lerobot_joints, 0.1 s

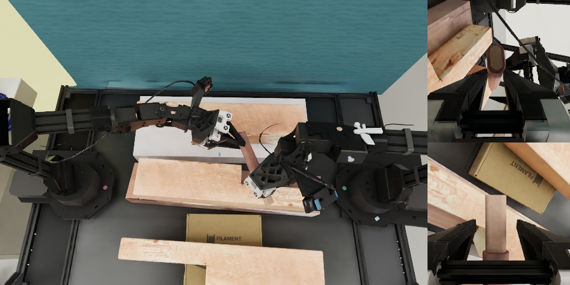R joints 1 -7 11 21 77 -130, -45 -91 230, -33 20 -92, -48 80 35, 48. L joints 18 -4 26 -80 27 1, 65 -26 265, -20 -90 -38, -5 -38 92, 18. Camera -182 29 915, 35 1 -94, 2 -100 0
{"right_j1.pos": 1.5, "right_j2.pos": -6.8, "right_j3.pos": 11.2, "right_j4.pos": 21.0, "right_j5.pos": 76.5, "right_j6.pos": -129.5, "right_grip.pos": 85, "left_j1.pos": 17.6, "left_j2.pos": -4.3, "left_j3.pos": 25.7, "left_j4.pos": -80.2, "left_j5.pos": 26.9, "left_j6.pos": 0.6, "left_grip.pos": 31}

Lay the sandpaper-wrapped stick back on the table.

{"right_j1.pos": 1.3, "right_j2.pos": -6.9, "right_j3.pos": 11.4, "right_j4.pos": 21.0, "right_j5.pos": 76.4, "right_j6.pos": -129.6, "right_grip.pos": 77, "left_j1.pos": 17.6, "left_j2.pos": -4.3, "left_j3.pos": 25.7, "left_j4.pos": -80.2, "left_j5.pos": 26.9, "left_j6.pos": 0.6, "left_grip.pos": 0}
